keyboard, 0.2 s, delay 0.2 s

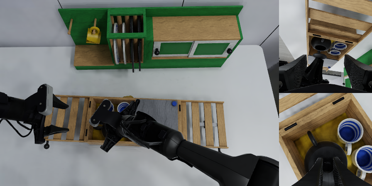R -90 685 147, -43 87 25, 53 1 85, 12. L -229 640 155, 63 78 2, -16 10 98, 70. Camera 799, 0 94 35, 100 0 0

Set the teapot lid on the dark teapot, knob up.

R> f1 s1 x12 L> f1 e1
